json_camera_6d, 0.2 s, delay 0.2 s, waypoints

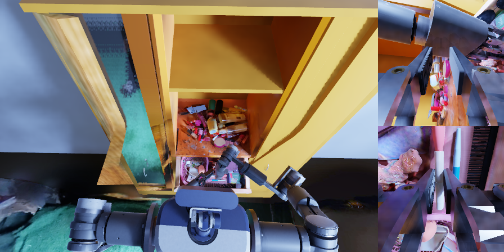R 174 308 1423, 1 40 92, -2 92 -40, 11. L 121 257 1256, 75 -48 45, 2 69 72, 23. Camera 1254, 1 -56 -83
{"right": {"position": [0.174, 0.308, 1.423], "rotation": [1.000, 0.012, -0.014, -0.016, 0.917, -0.398], "gripper": 0.011}, "left": {"position": [0.121, 0.257, 1.256], "rotation": [0.661, 0.533, -0.528, 0.016, 0.694, 0.720], "gripper": 0.023}}

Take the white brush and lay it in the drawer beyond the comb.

{"right": {"position": [0.167, 0.313, 1.432], "rotation": [1.000, 0.004, -0.014, -0.009, 0.916, -0.401], "gripper": 0.003}, "left": {"position": [0.122, 0.258, 1.256], "rotation": [0.659, 0.532, -0.531, 0.018, 0.695, 0.718], "gripper": 0.024}}
